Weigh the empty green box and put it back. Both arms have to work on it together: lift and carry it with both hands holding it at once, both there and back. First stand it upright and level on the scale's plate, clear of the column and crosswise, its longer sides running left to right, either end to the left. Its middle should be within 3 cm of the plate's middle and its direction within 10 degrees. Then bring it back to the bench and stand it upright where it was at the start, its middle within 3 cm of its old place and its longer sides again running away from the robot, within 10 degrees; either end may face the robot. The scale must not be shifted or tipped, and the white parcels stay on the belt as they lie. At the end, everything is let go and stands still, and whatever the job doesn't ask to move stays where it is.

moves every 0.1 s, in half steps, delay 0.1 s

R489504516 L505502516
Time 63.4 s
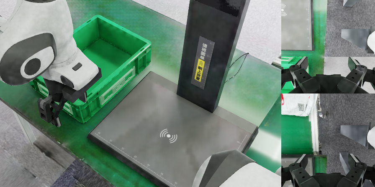C550 R562665294500600497441497419085e493578200 L460662369499600499443499418085e392578273

R476508531 L510504533
R455516560500498500500 L516510563
R437524586501496502500 L520518588
R416536614500490503500 L521526623
R405542633498486504500 L519534647494502505500
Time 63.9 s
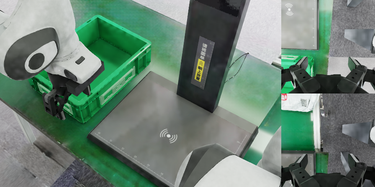C550 R556665301502600499444500417085e494577202 L462662375502600502444502417085e395576277

R399546645496480505500 L515538665495502506500
R397548652495474506500 L511540673495502506500
R395548656496468508500 L504540676495504506500
R393548657496462508500 L498538675496504505500
R392546655496456508500 L491538676496506505500
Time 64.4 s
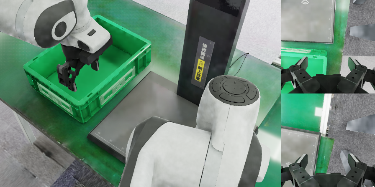C550 R538671325503600500459501409085e502572215 L464667402502600501444502417085e409570300

R391546654496452508500 L485536675498506504500
R393546653496444505500 L482538675497516502500
R395546653498438504500 L480538674498524501500
R401546654499432498500 L477542674500538497500
R401546654502428496500 L475544675504548495500
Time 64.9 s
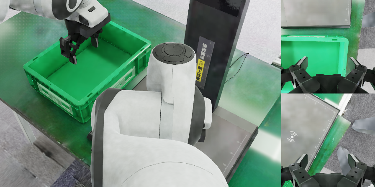C550 R517676351501600501491501400085e510571238 L460672433500600502437501422085e421573324

R401548654504426492500 L471546673508562494500
R398548653506424488500 L468546673511572494500
R403546647508426484500 L468544663515580493500
R405546643508430484500 L469544654518584494500
R412544632509436483500 L475544642521586494500
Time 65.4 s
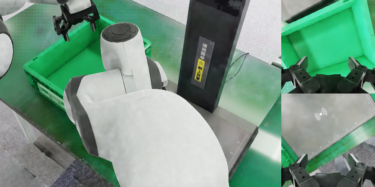C550 R498682376506600508537505407085e514577261 L452678463505600509411508456085e426583344

R418542626510440480500 L478544633524586495500
R421542621511446479500 L481544623525586496500
R423540617510450477500 L481542617528586497500
R425542616510456477500 L482544615530584500500
R427544616512460476500 L482546612533582500500
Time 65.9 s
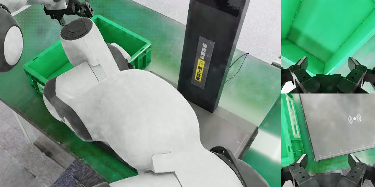C550 R482687395514597519567504426085e512587278 L445685485513597520401511512085e423593358

R429548615513472475500 L485552609536578500500
R429552615515480476500 L487558605536574500500e383598577
R434556608513490480500 L490562596529554498500
R439560602512498483500 L491560590525538493500e383616567
R454558585507502487500 L495554579518522491500
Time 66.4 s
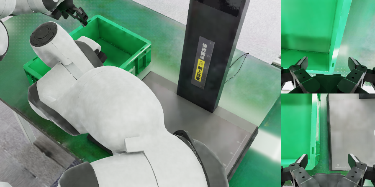C550 R468693413521593530579502439085e505599291 L441694501521593530417501555085e410605369

R466554571507502490500 L503552563511512491500
R482538552504502492500 L514540542506508495500
R494524535504504492500 L522522526504506499500e494544522
R501512522502504493500 L519506515e494528512
R504506515502504493500 L511500511
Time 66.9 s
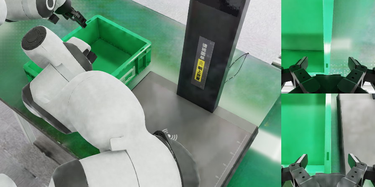C550 R462700421523592532579502439085e499611298 L440701508527590534421501561085e401616375

R503504510502502493500 L504502509
R503508508502502493500 L500506507
R500510507501502494500 L501508504
R499510506 L502508503
R499506506 L503506500
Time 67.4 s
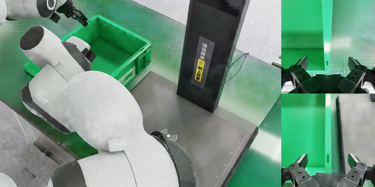C550 R462700422526591533579500439085e498612299 L441701510527590535421499562085e401618376

R501502504
hold
R503496500
R502496499
hold
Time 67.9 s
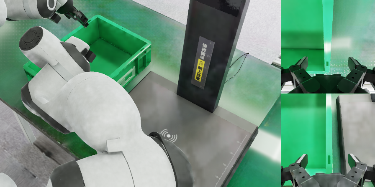C550 R462701423526591533579500438085e498614299 L441701510527590535421500562085e401619376

R500500497
R501500494
R500500497
R500500497
R499500496
R500500497
R500500497
R500500497
R500500497
R500500497
R500500497
R506514501 L505512504
R512528506 L510526510
R517544512500500500478 L517544515500500500478
R521558521501500502478 L521560524500500500478e502568526
R519560525501500502467 L520564533502500499467e502582529
R514556532504500502482 L521562537502498496482
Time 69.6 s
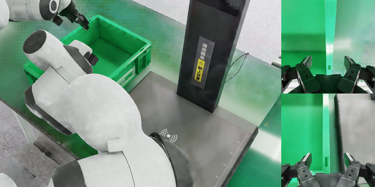C550 R465706423528591531578498438066e498616300 L443705510525591533422499563066e401621377

R508542534505498504486 L515550536502498493486
R504532535505498504500 L507540532501498494500
R501518532505498504500 L506524528e501554514
R499508528507498502500 L508512524e499542511
R499504526507498502500 L509506518
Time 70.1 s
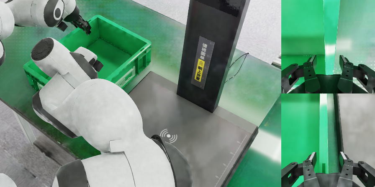C550 R467713424528591530578497437049e498620302 L445713512525591533422499562049e401630380

R498502524507498502500 L505506516502498493500
R497502522505498504500 L501508514
R499502521505498504500 L500508513
R499504518 L501508512
R501506514 L503506508
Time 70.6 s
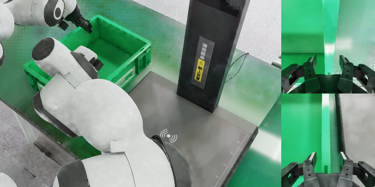C550 R467713426527591532578499438049e498621303 L445713514526590534421500562049e401632381

R499504508 L504504505
R498502504 L504500502
L503496500
L500496500
R498496497 L500496500
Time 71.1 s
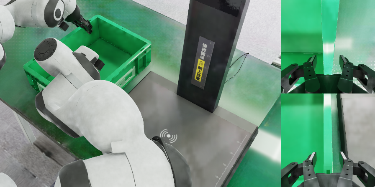C550 R467714428526591533578500437049e498622303 L446714515528590534421501561049e401634381

R498498497
R499498496
R499498496
R499498496
R499498496
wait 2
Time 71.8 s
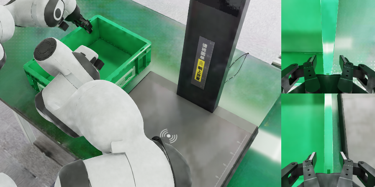C550 R466713428526591533578500438049e498622303 L446714515528590534421501562049e401634381

hold
hold
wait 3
R502498496499500498460 L499500498500500503460
R502498496499500498460 L499500498500500503460
R502498496499500498460 L498502497500500503460
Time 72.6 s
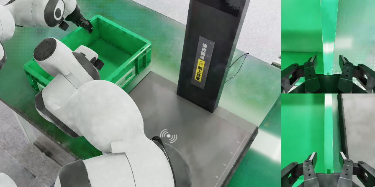C550 R466713428526591533579500438040e498622303 L446713515528590534422501562040e401634381

R502498496499500498467 L498502497498500501467
R500500497500500500483 L498502497498500501482
R502498496500500500483 L499502496498500501484
R502498496500500500483 L499502496498500501484
L499502496498500501484
L499502496
L499502496
L499502496
R502498496 L499502496
R500480497 L499484496
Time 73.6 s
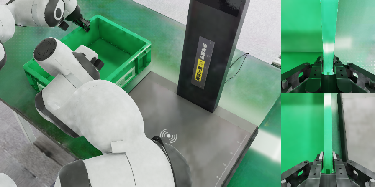C550 R467713428526591533578500438017e498622303 L446713515527590534422500562016e401634381

R500462497 L500466497
R503430498 L498434497
R506400501 L499402498
R539380498499486498490 L484378482502484499490e467422470
R568372493499470498490 L470370465503470498490e455394454
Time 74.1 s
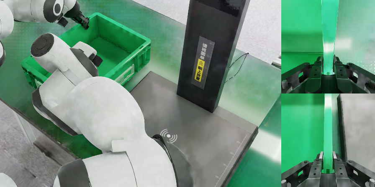C550 R466707427525591534579501439017e500618301 L445707514526591534421500561017e401629380

R599398487499456498490 L459396436502454496490
R615428480498446501490 L453426412502446499490
R623460474498442501490 L459456388503444500490
R624482471498442501490 L464474371503442500490
R623490466500442503490 L474478354504442502490
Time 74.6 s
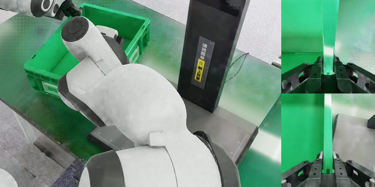C550 R485692426516590540594499465017e513604295 L438694503516591539406502535017e396610370

R621490468500442503490 L479476345505442504490
R617486466500444503490 L492468335505444504490
R617480466500446503490 L504462331506446505490
R613478464502450503490 L517458331508450504490
R609478465502452503490 L528456333509454506490
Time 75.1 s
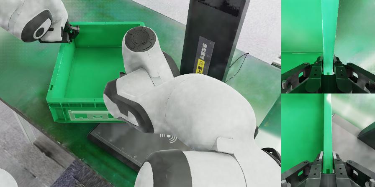C550 R507694419499591541600499503017e531597287 L435697474500592540400502497017e402588352

R605478463504456502490 L539458337511458504490
R599478462504460502490 L544460340511460504490
R595478460504462502490 L553462346510464503490
R591478458504464502490 L557462351510468503490
R590478454504468502490 L564462353508470504490
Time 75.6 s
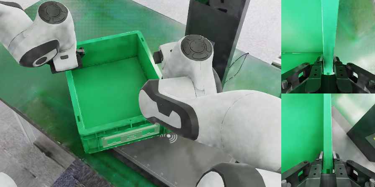C550 R526694410487592538595500531017e546595278 L441696441487592538405500468017e415575329

R589478452504468502490 L568464352508470504490
R592478450504470502490 L577464353508472504490
R595478450504470502490 L582464354508474504490
R600478456504470502490 L591464360508474504490e525500365
R604478465504470502490 L599464366509472506490e513504379
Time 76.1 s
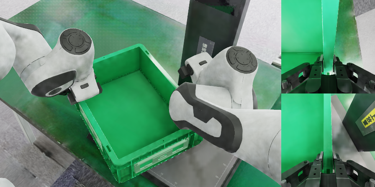C550 R542693397480592535587500549017e557594268 L452695412480592534414500449017e424571306

R612480495504466505490 L611466382508468504490
R616482520505462506490 L619470396508466504490
R609484557506458508490 L620476423507462502490
R603488585506456511490 L621480445504462502490
R590498598506460511490 L611490468503464500490
